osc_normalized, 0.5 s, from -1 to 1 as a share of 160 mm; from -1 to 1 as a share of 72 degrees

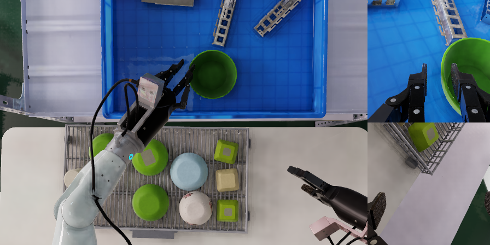R 477 -91 227, 34 62 -71, 49 52 70, 97. L 740 203 373, 78 -46 -42, -41 -89 21, 26. Camera 542 163 1366, 6 4 -100, 3 -100 -4

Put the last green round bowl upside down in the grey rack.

[0.000, 0.000, 0.000, 0.000, 0.000, 0.000, -1.00, 0.033, -0.025, -0.037, 0.000, -0.003, -0.003, 1.00]
